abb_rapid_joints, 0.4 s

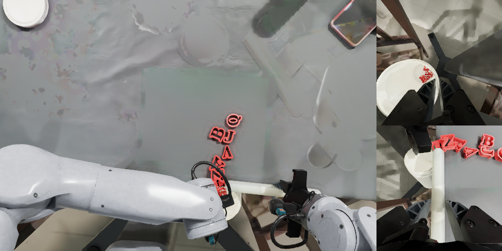R joints -12 12 -39 -122 7 9 38, 148 -297 25, 1 32 -95, 100 -5 0, 26. L joints 42 -93 19 -87 14 25 -67, 84 -135 -42, -30 -6 -95, -34 94 5, 5. Camera 366 -124 819, -9 4 -99, 4 -100 -5
T_ROB_R: MoveAbsJ [-12.0,12.3,-39.1,-121.6,6.7,8.9,38.2], vmax, fine, tool0;
T_ROB_R: g_MoveTo 26.0;
T_ROB_L: MoveAbsJ [41.8,-92.5,19.2,-87.1,14.3,25.2,-67.1], vmax, fine, tool0;
T_ROB_L: g_MoveTo 5.1;

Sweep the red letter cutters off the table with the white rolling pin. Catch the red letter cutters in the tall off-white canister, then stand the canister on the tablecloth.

T_ROB_R: MoveAbsJ [-10.4,11.0,-36.8,-114.9,8.6,3.8,42.1], vmax, fine, tool0;
T_ROB_R: g_MoveTo 0.0;
T_ROB_L: g_MoveTo 0.0;
